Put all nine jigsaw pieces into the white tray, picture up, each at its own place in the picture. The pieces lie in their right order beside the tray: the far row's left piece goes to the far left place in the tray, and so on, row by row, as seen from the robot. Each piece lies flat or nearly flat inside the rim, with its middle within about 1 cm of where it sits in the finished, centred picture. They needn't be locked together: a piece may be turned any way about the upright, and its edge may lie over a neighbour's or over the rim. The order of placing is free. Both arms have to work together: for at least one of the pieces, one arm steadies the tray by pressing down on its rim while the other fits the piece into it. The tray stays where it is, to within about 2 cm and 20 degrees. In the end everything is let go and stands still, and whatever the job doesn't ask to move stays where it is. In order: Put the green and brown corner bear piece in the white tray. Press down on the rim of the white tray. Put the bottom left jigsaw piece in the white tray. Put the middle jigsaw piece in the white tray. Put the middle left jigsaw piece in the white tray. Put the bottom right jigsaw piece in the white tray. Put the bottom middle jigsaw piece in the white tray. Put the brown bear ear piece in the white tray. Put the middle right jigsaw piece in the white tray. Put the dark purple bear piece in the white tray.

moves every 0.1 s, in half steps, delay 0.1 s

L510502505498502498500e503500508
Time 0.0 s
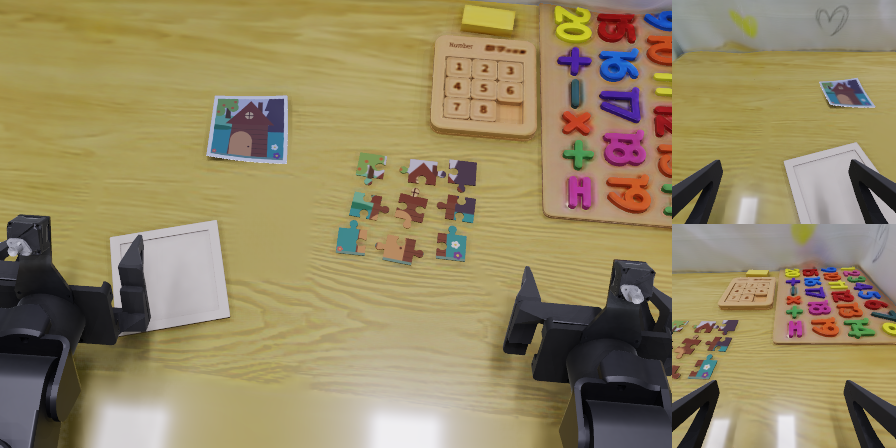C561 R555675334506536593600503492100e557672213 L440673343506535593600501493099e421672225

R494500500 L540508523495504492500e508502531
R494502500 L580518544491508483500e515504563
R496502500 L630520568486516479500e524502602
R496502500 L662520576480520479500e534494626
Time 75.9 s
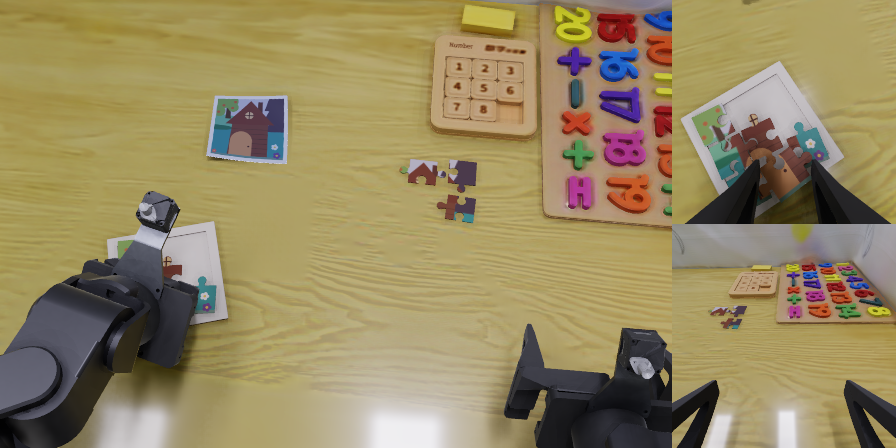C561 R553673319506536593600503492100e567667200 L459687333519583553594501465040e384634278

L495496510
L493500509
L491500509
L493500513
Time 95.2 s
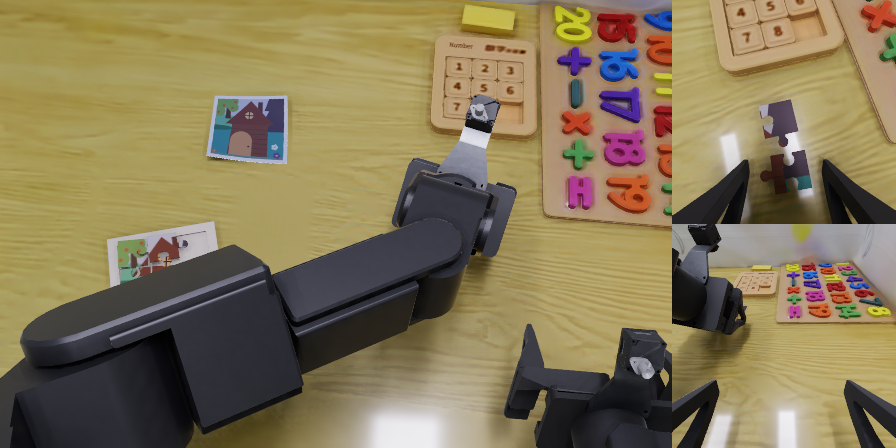C561 R553673319506536593600503492100e567667200 L530690362520580557594501466057e456634302

L485530485494498500477e492506497
L485526489494498500477e492502501
L500500500500500500487
L500500500500500500495
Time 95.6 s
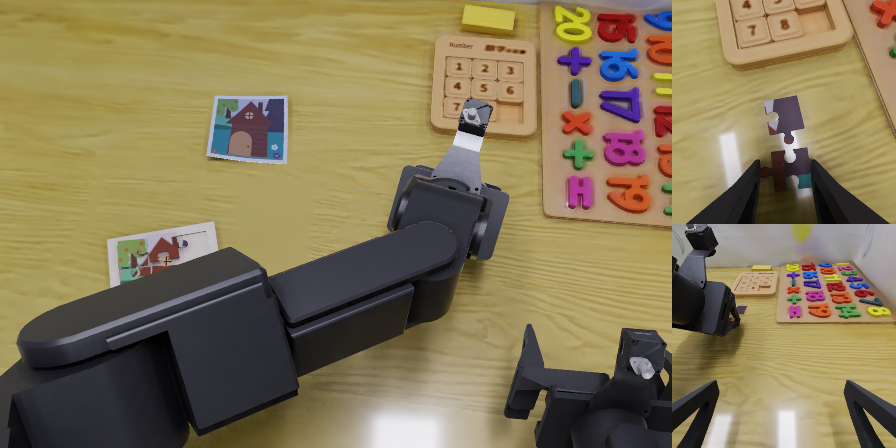C561 R553673319506536593600503492100e567667200 L530690362520579557594500467039e456634302

L502494504500500500495
L504498500498500500495
L502482506496500500505
L501470512494500502500
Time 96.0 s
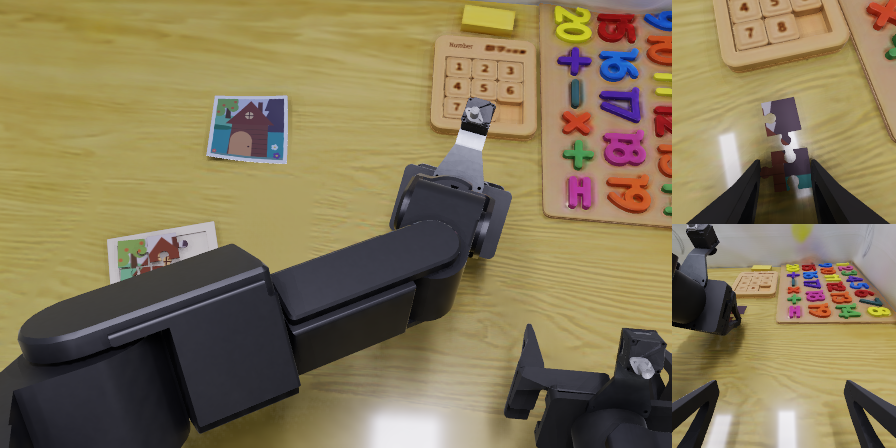C561 R553673319506536593600503492100e567667200 L530689362520581556594500467039e455633303

L476454506498496500500
L455448491500492500500
L438466477
L430478479502498498500
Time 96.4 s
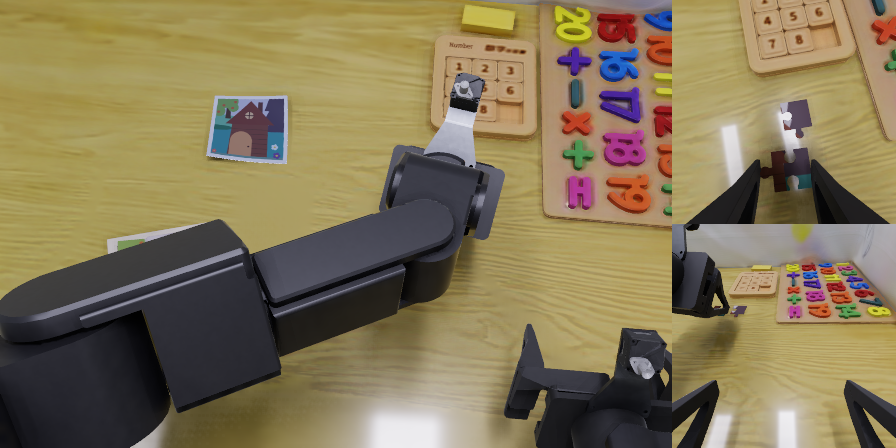C561 R553673319506536593600503492100e567667200 L523681361516582555596500471039e449630305

L430484477502496498500
L432494471500496500500
L433504467500498500500
L431512465498498500500
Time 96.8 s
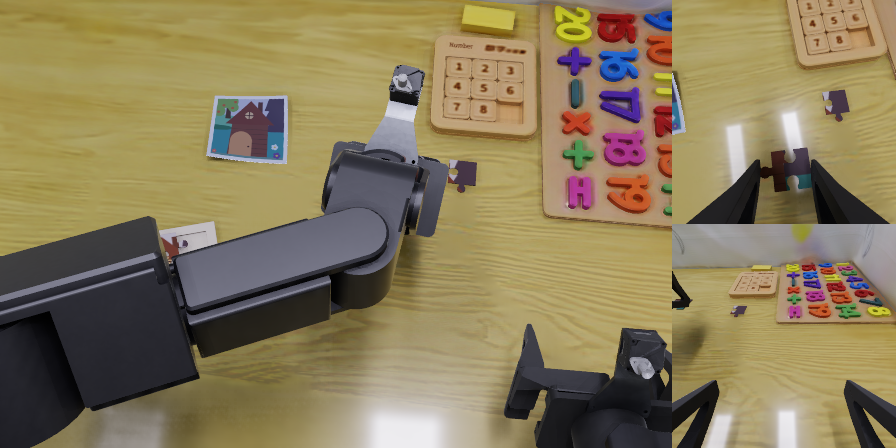C561 R553673319506536593600503492100e567667200 L510676360515580558597500475039e436631305

L427518464496496500500
L427514466498496500500
L429512465498496498500
L427514466498496498500
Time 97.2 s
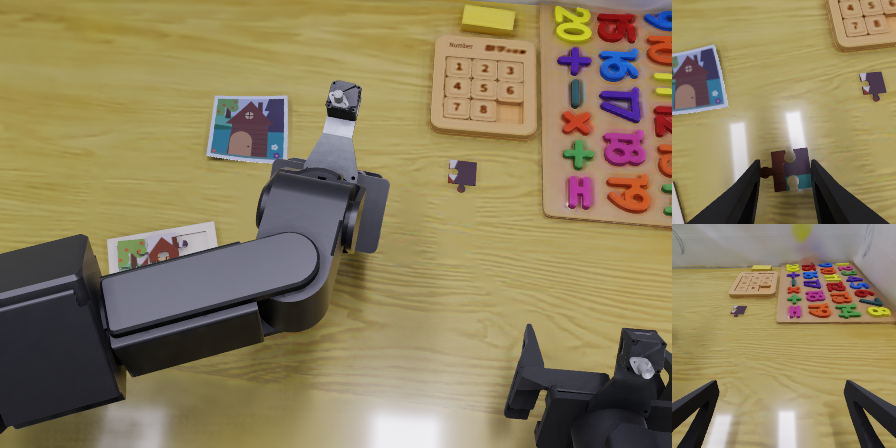C561 R553673319506536593600503492100e567667200 L496677355513581558598500478039e423632303

L425512466498494500500
L427510468498494500500
L429508469498496498500
L425510466498494498500
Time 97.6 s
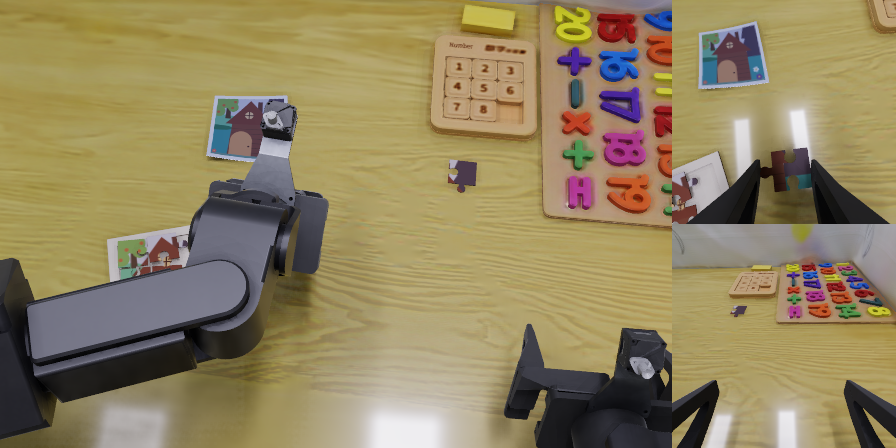C561 R553673319506536593600503492100e567667200 L483678350511581558598501481039e411633299

L423508468498492498500
L434514473498492500500
L446520478498492498500
L458524481498494498500
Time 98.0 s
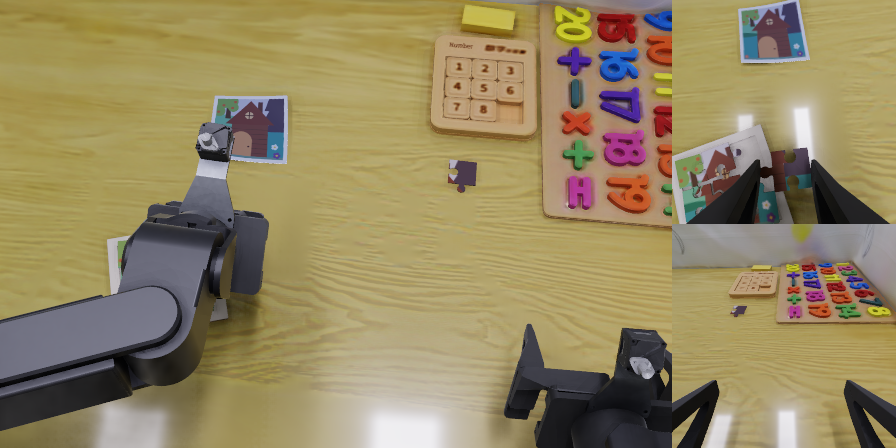C561 R553673319506536593600503492100e567667200 L471679346508581558599501486039e401633293

L462528481498494498500
L469524486498494500500
L473524484496494500500
L479518490498494498500
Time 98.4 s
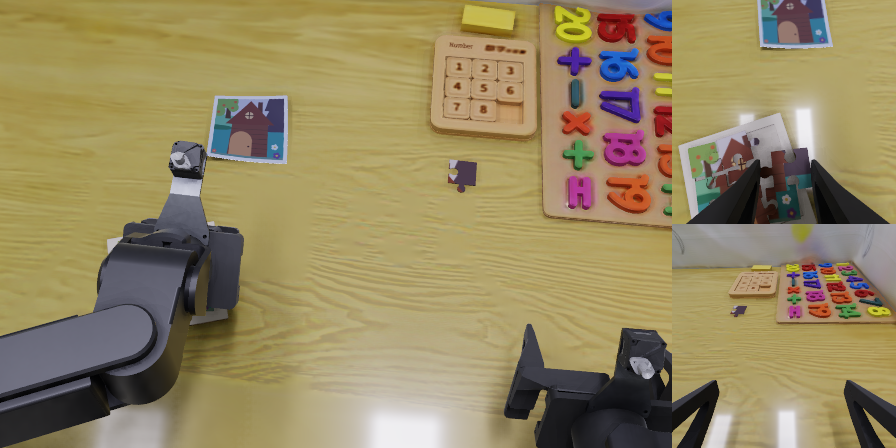C561 R553673319506536593600503492100e567667200 L466683344506581559599501488039e398636290

L479520490
L481522489
L481526489
L483522491
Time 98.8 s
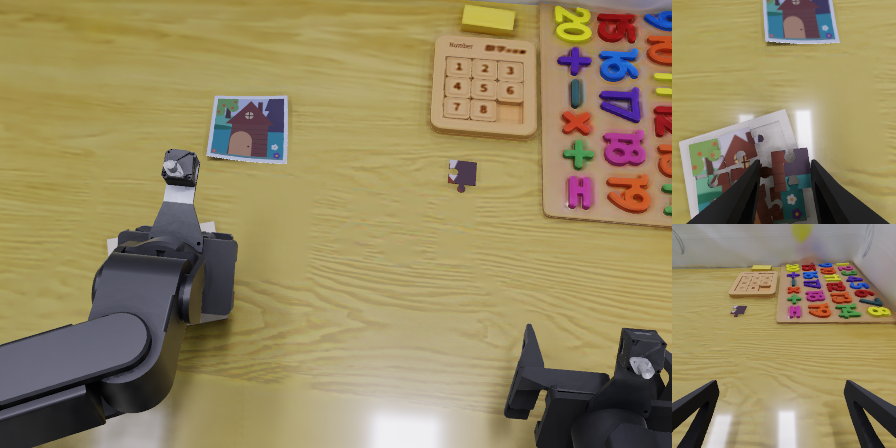C561 R553673319506536593600503492100e567667200 L465684344507580560599500489039e397637288

L483524491494496500500
L483524493
L483520493
L487518493
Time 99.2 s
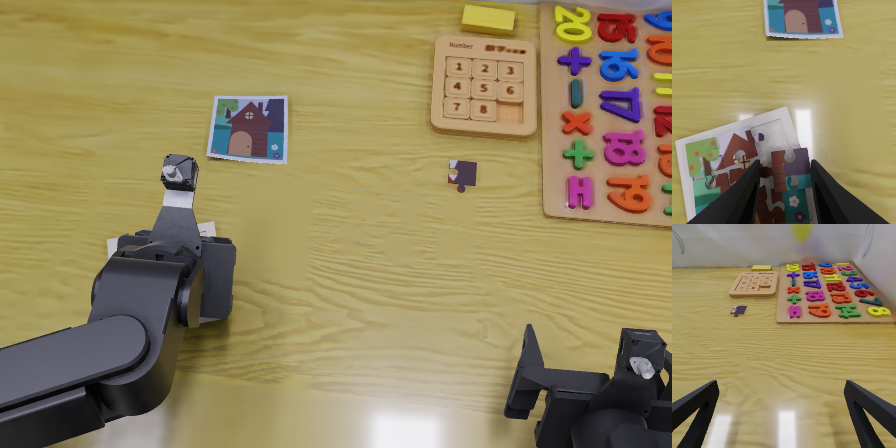C561 R553673319506536593600503492100e567667200 L465686344506580559599500489039e397638287

L487514493
L487514493
L489512493
L489512493
L490510495
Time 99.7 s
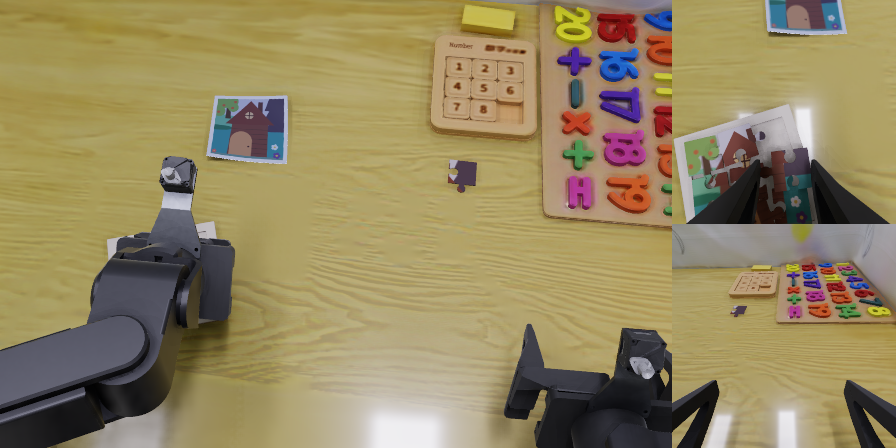C561 R553673319506536593600503492100e567667200 L464687343506581558599500490039e397638287

L492506497
L496502498
hold
hold
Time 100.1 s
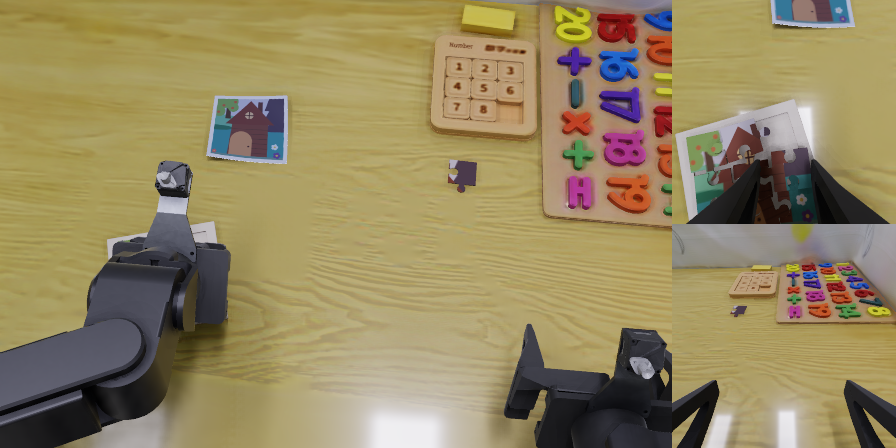C561 R553673319506536593600503492100e567667200 L463688343506581558600500491039e396638286

hold
L500500500500500500514
L500500500500500500512
L500500500500500500508
hold
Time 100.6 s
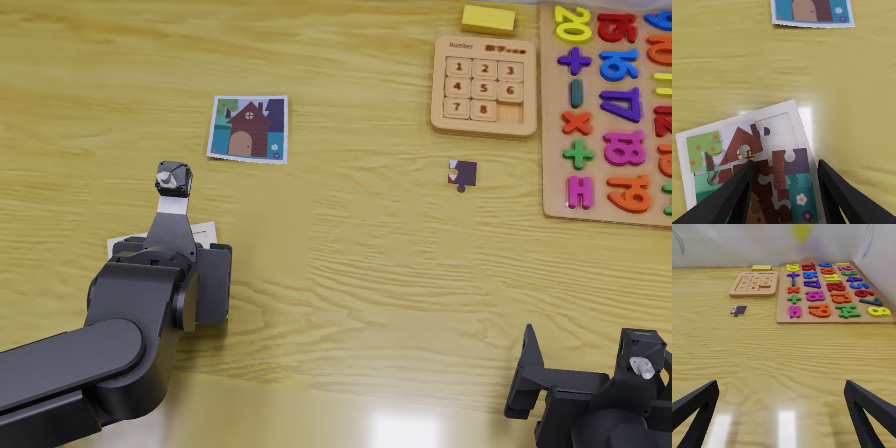C561 R553673319506536593600503492100e567667200 L463688343506581558600500491050e396638286

L500484504
L503470510
L528464524504508500500
L555462536510514499500
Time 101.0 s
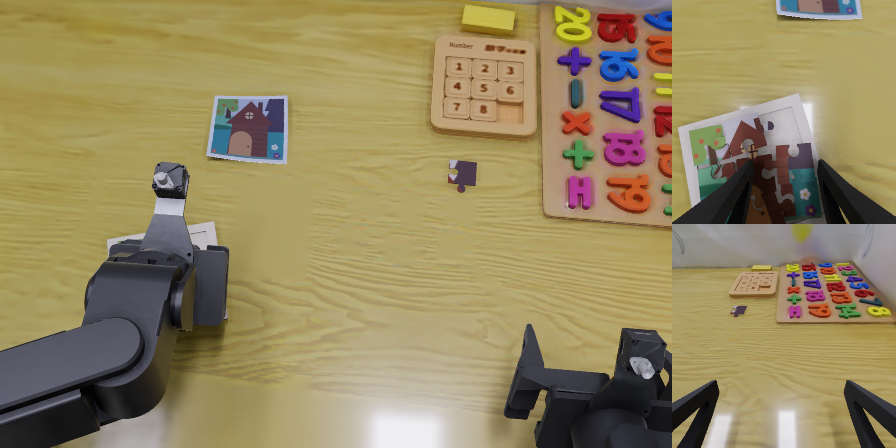C561 R553673319506536593600503492100e567667200 L463686343505582556600500491050e398638287

L575468538508514499500
L583480532504514500500
L581476536506512500500
L552478530506506502500
